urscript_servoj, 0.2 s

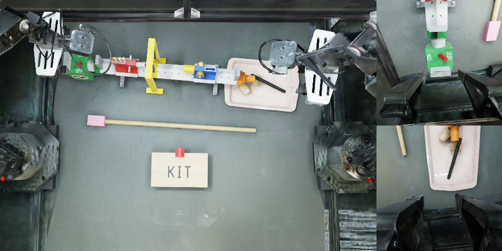R joints -45 -19 23 4 82 -35, 176 -266 213, -1 8 -100, 99 -16 -2, 39. L joints 61 -7 30 -5 65 66, 258 318 122, -1 -9 -100, -100 6 1, 57. Camera -1 4 897, 10 -1 -99, 0 -100 1
servoj([-0.7917, -0.3313, 0.4022, 0.0721, 1.4284, -0.6109]) # right
rq_move(87) # right
servoj([1.0730, -0.1307, 0.5291, -0.0807, 1.1361, 1.1548]) # left
rq_move(9) # left

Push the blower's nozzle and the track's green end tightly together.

rq_move(83) # right
servoj([1.1136, -0.1293, 0.5738, -0.0843, 1.0828, 1.1946]) # left
rq_move(3) # left
